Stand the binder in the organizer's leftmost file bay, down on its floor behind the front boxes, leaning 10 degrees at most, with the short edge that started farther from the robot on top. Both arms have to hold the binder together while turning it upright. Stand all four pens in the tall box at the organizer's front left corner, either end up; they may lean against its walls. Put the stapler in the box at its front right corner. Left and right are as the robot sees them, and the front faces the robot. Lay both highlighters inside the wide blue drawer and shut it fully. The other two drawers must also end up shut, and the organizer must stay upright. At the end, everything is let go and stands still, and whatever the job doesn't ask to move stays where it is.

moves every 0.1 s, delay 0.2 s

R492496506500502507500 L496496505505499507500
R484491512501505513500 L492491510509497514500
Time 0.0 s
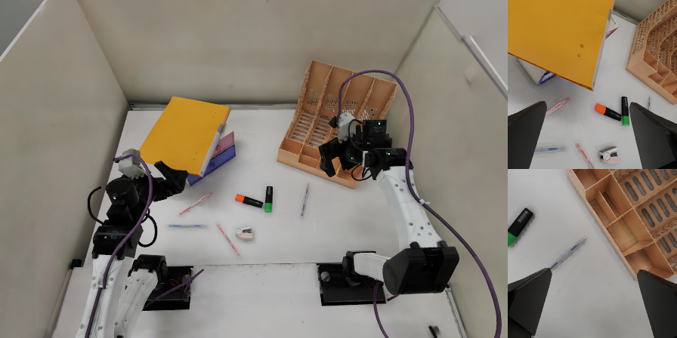C559 R566685371466569564586495550093 L443677353523530593586449495093

R468488525499507525491 L492484518517497527490
R453484536499508535491 L493476524523497537490
R438487547495508544483 L500474529527496546481
R429487553493507549489 L504473531528494551488
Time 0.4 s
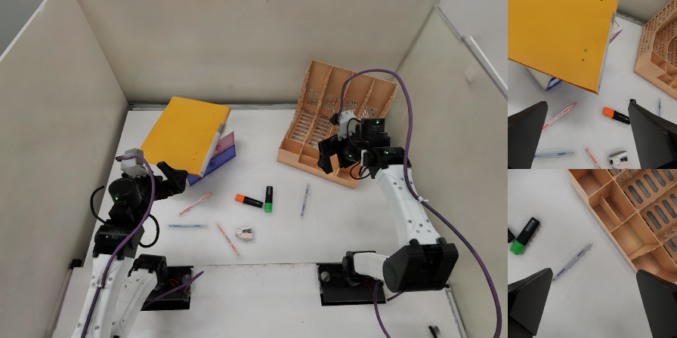C559 R562685375462566565589508545084 L444676355521525595593464490083

R423484554492505551482 L510476530527491555479
R421480554492504551489 L512476528526488556486
R420471551493502550483 L515479526522484556478
R421464550495501549490 L517480523519481556487
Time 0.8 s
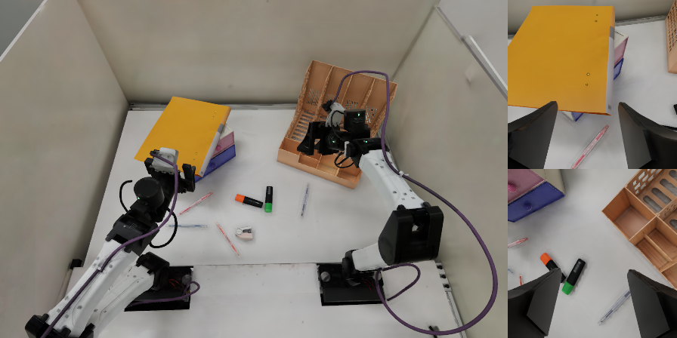C559 R543689390443554562581549533064 L453675363517513598597515481059

R422458551495500549493 L520485520515478555490
R424455550494500549500 L521488517512476554500
R427462551491500549500 L521494515508473552500
R431469550488500549500 L521494514506472549500
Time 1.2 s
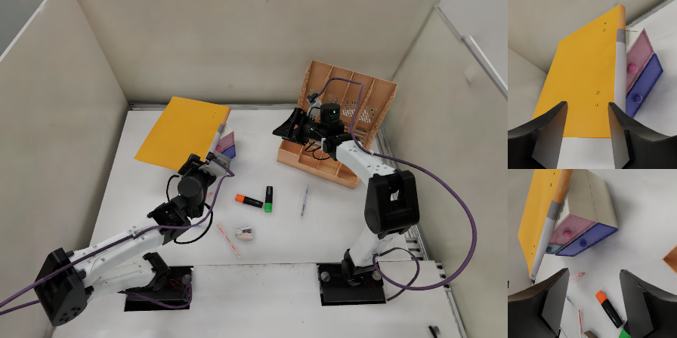C559 R518688407425530559550584521054 L467682371500508600565576493046

R438490549486500545500 L521500516504471545500
R444508547483500541500 L520514517500471542500
R454518540486500529500 L510526520497476534500
R462522535489501520500 L503532521496482526500
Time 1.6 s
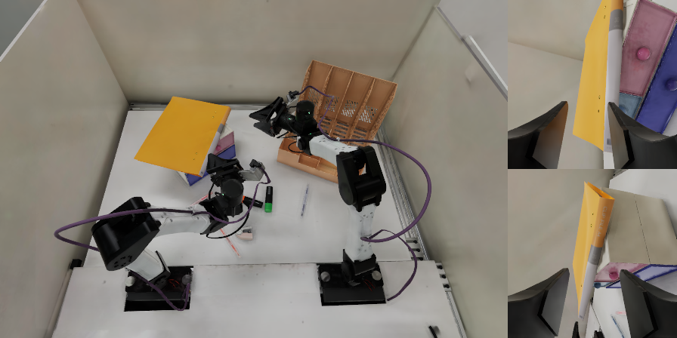C559 R500693421419512557519598506054 L475690376479502598523597503046

R473502523497501512500 L490513515499487513500
R480482516503501509500 L482496510502490504500
R489474509506501507500 L485485505504493498500
R494475506506501505500 L492483502504496496500
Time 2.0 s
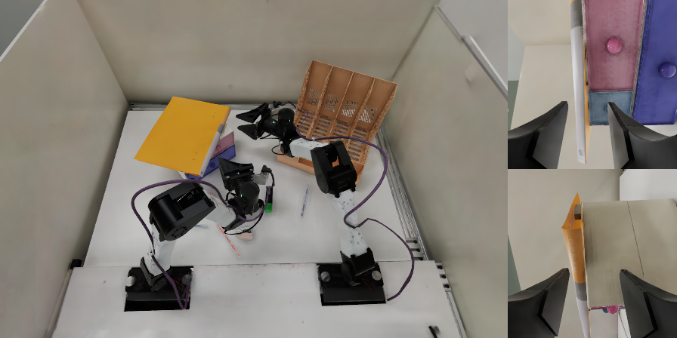C559 R489704429417509555506600493054 L475702381466501594496600498046

R498485504505501504500 L497486500503498497500
R500492504503501502500 L498487500503498497500
R499493503503501502500 L498487500503498497500
R500493503503501502500 L498487500503498497500
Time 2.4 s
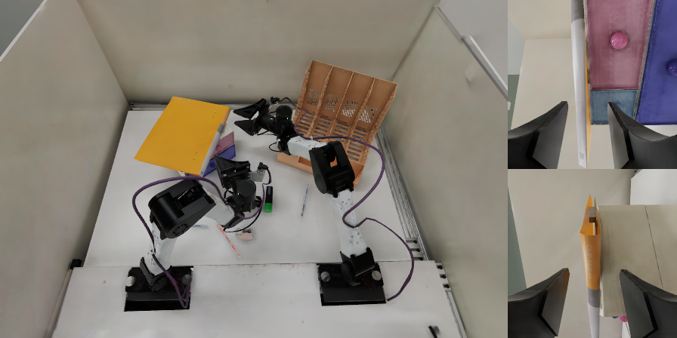C559 R488699430417504555503600496054 L474701382464500593497600499046

R500494503502501502500 L498488500502498497500
R500495502 L499489501502499498500
R499497501 L500492501
L501497502
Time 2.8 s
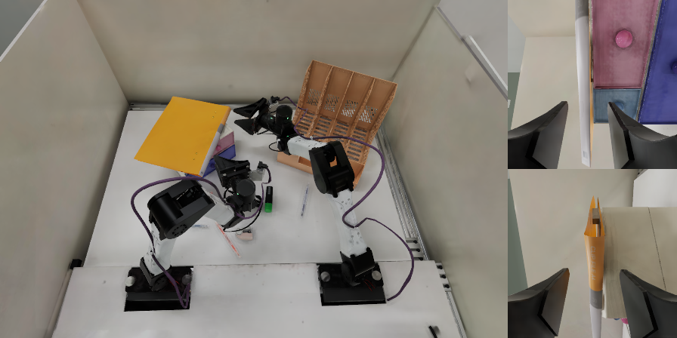C559 R488698431417502556501600498054 L473699381463499593498600501046

L502500502
L502500502
L501501501
L501502501
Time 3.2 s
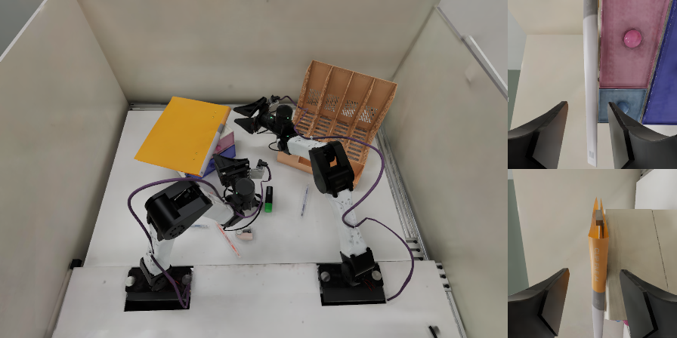C559 R488697431417501556501600499054 L473698382463498593499600501046

L501503500
L501503500
L501503500
L501503500
L501503500
L501503500
R496504504498501499500 L492503499499492501500
R491507507497501498500 L483504498499484501500
R482507511497501498500 L477503504499480500500
R476508512496500498500 L474502510500479499500
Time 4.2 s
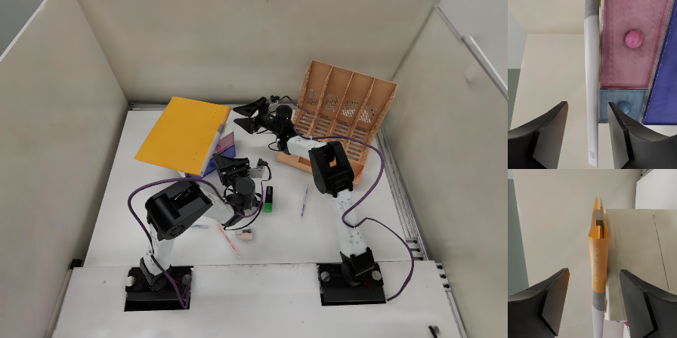C559 R487697432418501557501600499054 L472698382459498591499600501046

R474507512497500499500 L472501509500484499500
R474506511498500499500 L472502507499490501500
R481505510 L477504501498495502500
R488504508 L482503499498497502500
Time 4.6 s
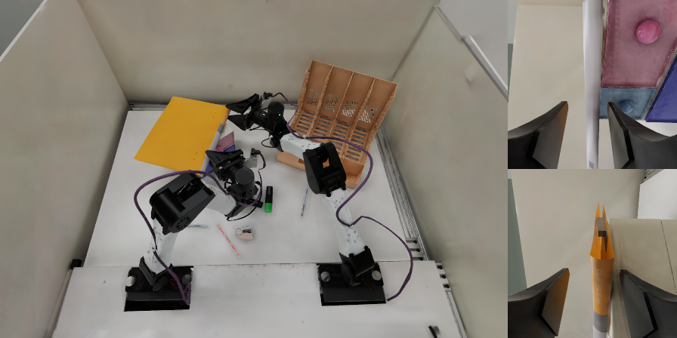C559 R479697435417500556500600500054 L464697386444498583500600502046

R495504506497501499500 L487504497
R499504504 L490503496
R500504503 L493502496
R501505502 L494501496
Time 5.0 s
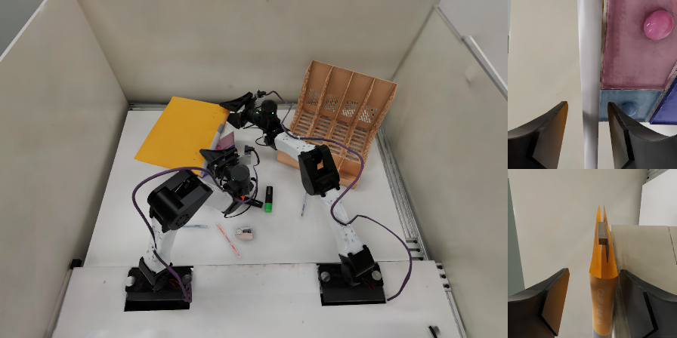C559 R475697437417500556500600500054 L460698387441498581500600502046

R501505502 L495501496
R501504502 L495501496
R501504502 L496500497
R501504501 L498498499
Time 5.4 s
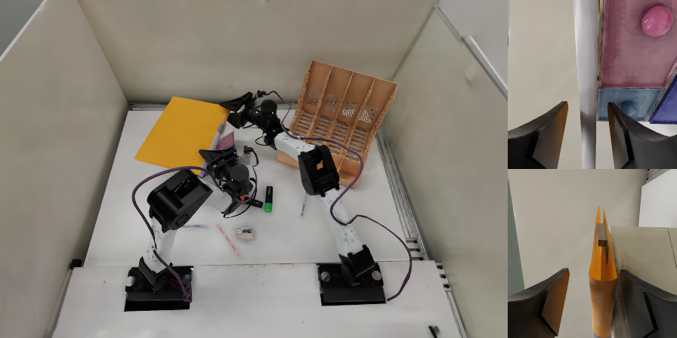C559 R475697437417500556500600500054 L459699386441499581498600500046

R501503501 L499497500
hold
hold
hold
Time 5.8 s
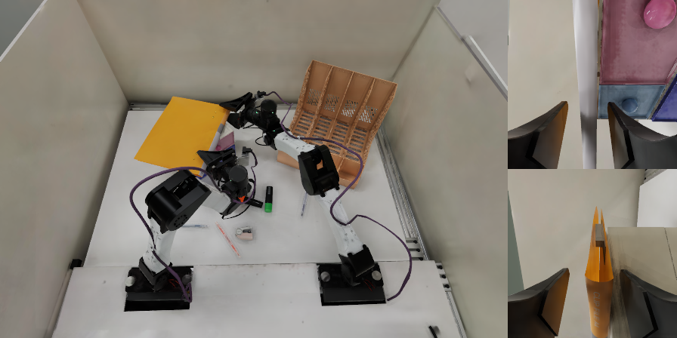C559 R475698437417502556501600498054 L459698386441499580499600501046

L501501501
hold
hold
R500500500501500500460 L501501500500500500460
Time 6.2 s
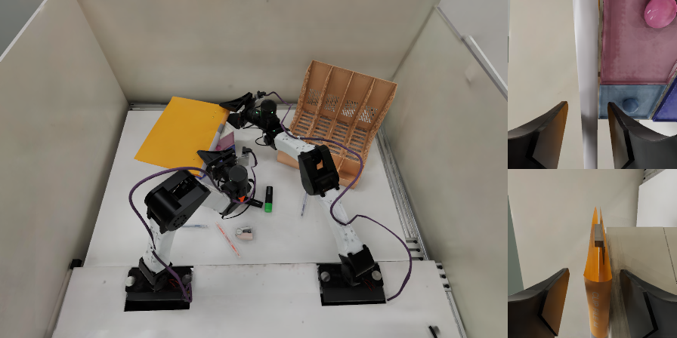C559 R475698437417502556501600498054 L459698386441499581498600500046

R500500500501500500460 L500501500500500500460
R500500500501500500460 L500501500500500500466
R500498500501500500479 L500500500500500500487
R500496499501500500480 L501499500500500500487
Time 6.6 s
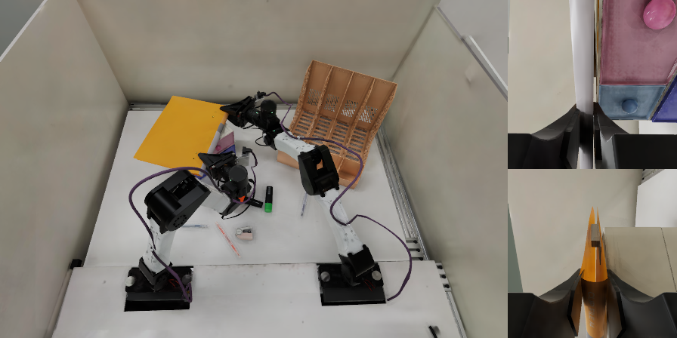C559 R475699437417502556502600498021 L459698386441499581498600500013

R500496499501500500480 L501500500500500500487
R500496499
R501496500
R501496500
R501496500
R500497499
R500497499
R500497499
R500497500
R500497500
R500497500
R500497500
R500497500
R500497500
R504494501502501498490 L503496502501501499490
R508491502503502496490 L506492503503503497490
R520478503506506492490 L514483506506506495490
R531465503509508489490 L520474509509509492490
R549445502513513486490 L532461513513514488490
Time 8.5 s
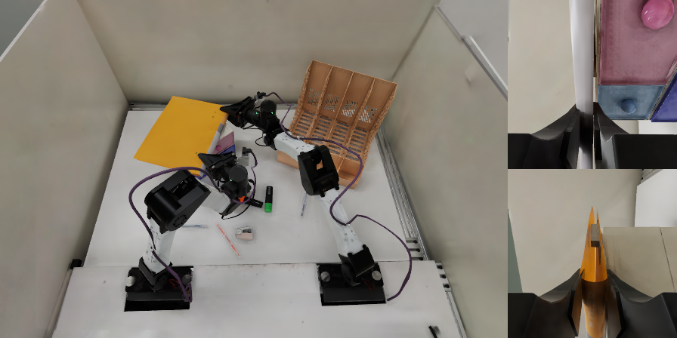C559 R475699437418503557503600498021 L459699386441499581499600500013

R561428501516515484490 L540450516517518486490
R573417497518519482490 L548442517519522484490
R578411493519521479490 L553439517522525482490
R584409485520525477490 L558439516523528480490
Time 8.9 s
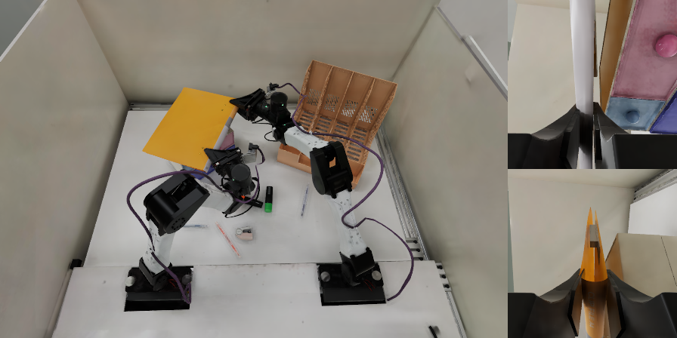C559 R490683438427506568516599507020 L468690389452495587511599511013

R588408479521527475490 L562439515524530478490
R590410471521531473490 L566441513525533476490
R589410465521533471490 L568441512525535474490
R583413459521536468490 L567445510525537472490
